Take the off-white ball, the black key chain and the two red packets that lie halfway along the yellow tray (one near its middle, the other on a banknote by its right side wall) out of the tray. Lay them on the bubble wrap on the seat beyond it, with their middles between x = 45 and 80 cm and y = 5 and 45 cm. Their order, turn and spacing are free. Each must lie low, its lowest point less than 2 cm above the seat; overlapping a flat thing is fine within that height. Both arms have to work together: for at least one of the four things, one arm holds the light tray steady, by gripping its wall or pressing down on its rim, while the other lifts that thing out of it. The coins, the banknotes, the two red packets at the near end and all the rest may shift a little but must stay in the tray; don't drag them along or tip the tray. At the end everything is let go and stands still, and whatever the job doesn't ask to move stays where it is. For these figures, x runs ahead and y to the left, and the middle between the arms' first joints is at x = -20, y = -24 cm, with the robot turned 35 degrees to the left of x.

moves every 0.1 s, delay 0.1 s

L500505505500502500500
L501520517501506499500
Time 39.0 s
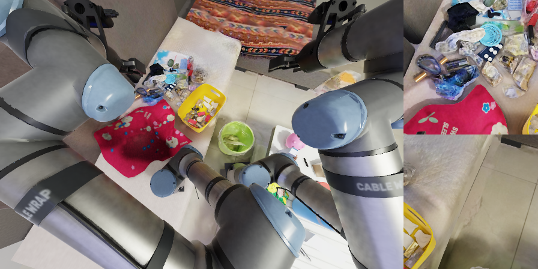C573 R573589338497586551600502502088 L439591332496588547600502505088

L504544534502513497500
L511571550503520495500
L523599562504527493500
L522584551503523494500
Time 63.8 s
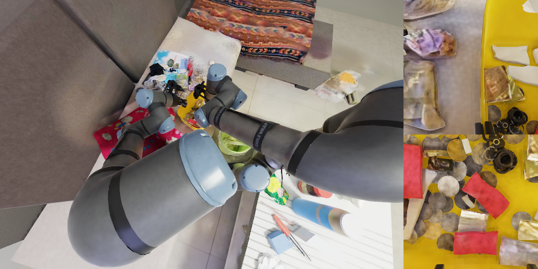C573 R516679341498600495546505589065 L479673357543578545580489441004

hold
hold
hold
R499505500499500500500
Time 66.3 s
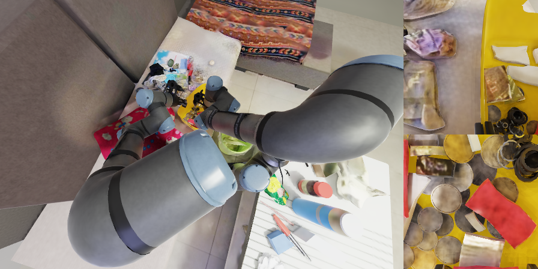C573 R514698339495599491545511589060 L479673357543578545580489441004

R500501500500500499460
R500500500500500499460
R500500500500500499460
R500500500500500499460
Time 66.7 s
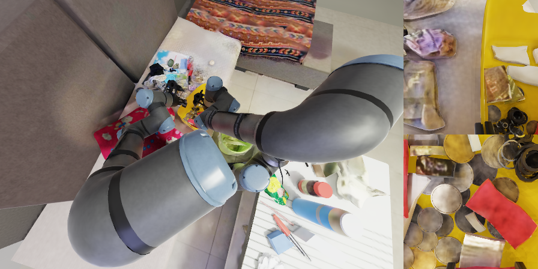C573 R514698339495599491545510589048 L479673357543578545580489441004

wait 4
R500494500
R501489501
R502472503
R502456505
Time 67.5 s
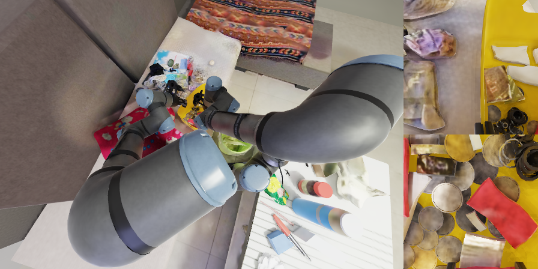C573 R514697339496599491545510589048 L479673357543578545580489441004

R504439509501502500490
R506427512501504500490
R510420516503508499490
R514417520504512498490
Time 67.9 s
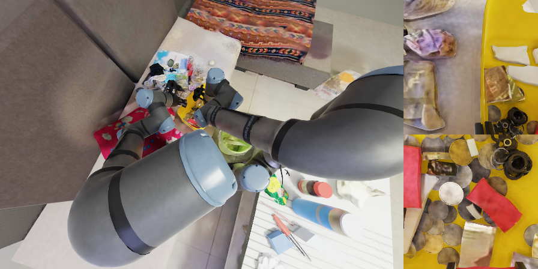C573 R514685341496599491547510588048 L479673357543578545580489441004

R516415523505515497490
R518414525506516496490
R515434519505513497490
R514438518504512497490
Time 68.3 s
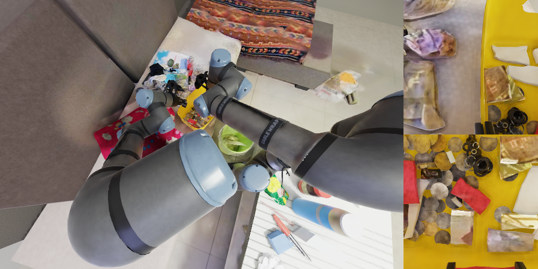C573 R518666346497600495556506583048 L479673357543578545580489441004

R514441518504512497490
R512450515504510498490
R510457513503509498490
R507470509502506499490
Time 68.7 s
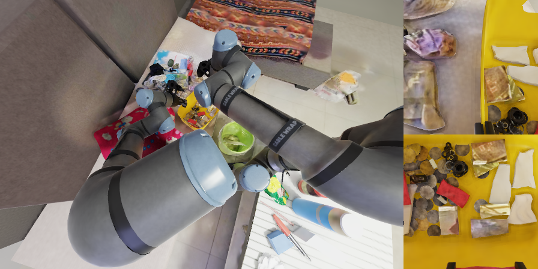C573 R520652350499600498564502577048 L479673357543578545580489441004

R505481506502504499490
R503488503
R502493502
R501495501
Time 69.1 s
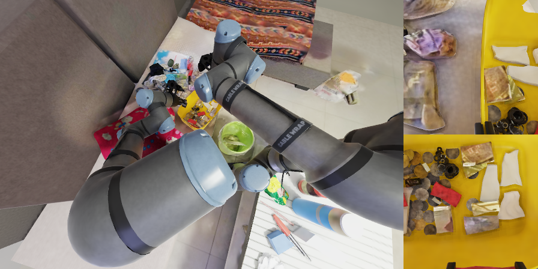C573 R522647351500600500567500574048 L479673357543578545580489441004

R501496501
R501497501
hold
hold
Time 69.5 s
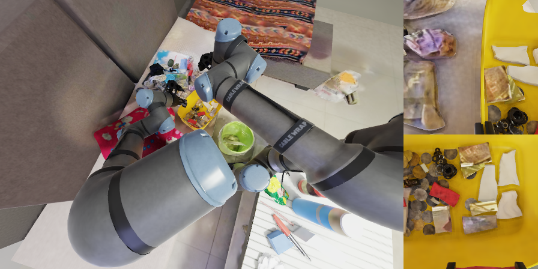C573 R522646352500600500567500574048 L479673357543578545580489441004

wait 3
R499502505
R495504520499500501490
R491508543498501501490
R488516571497502502490
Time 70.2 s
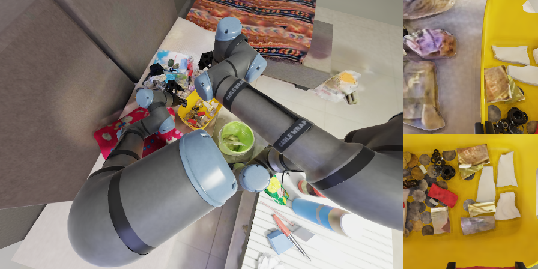C573 R522646353500600500567500574048 L479673357543578545580489441004

R488527598496503502490
R492542621496504503490
R496538600497503502490
R504552610497503503490
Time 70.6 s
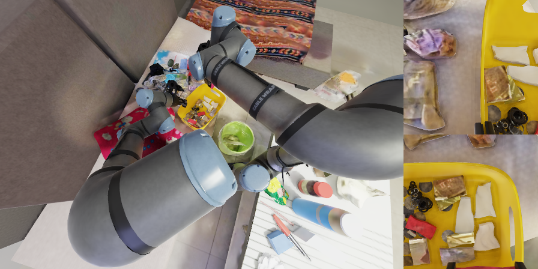C573 R519651374498600498569503572048 L479673357543578545580489441004

R513567615497504503490
R513557592498503503490
R522570598497503503490
R529580596497503503490
